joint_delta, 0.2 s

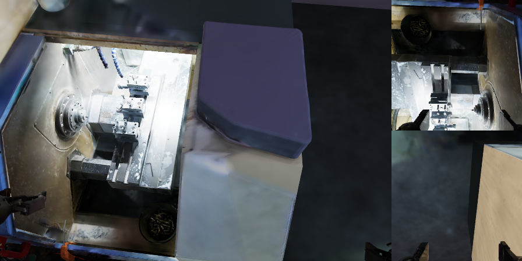R joints 45 -126 109 -94 -70 -41, 378 -446 427, 48 1 -88, 0 100 1, 87. L joints 71 -123 113 -110 -79 -16, 411 439 417, 53 2 -85, -2 100 1, 88. Camera 265 -14 1122, 47 5 -88, 11 -99 0

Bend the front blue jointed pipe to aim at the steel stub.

L466595529306576504500
